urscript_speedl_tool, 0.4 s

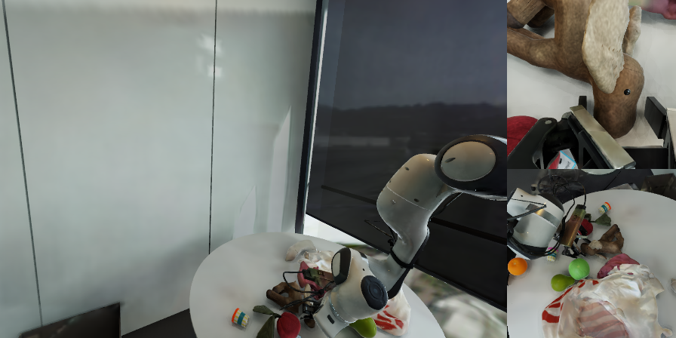R 244 613 636, -21 79 58, 97 23 4, 61. Camera 639, 1 14 99, 100 -7 0

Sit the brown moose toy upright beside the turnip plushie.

speedl(in_tool([-0.001, 0.000, 0.002, 0.00, 0.00, 0.00]), a=5)
rq_move(196)
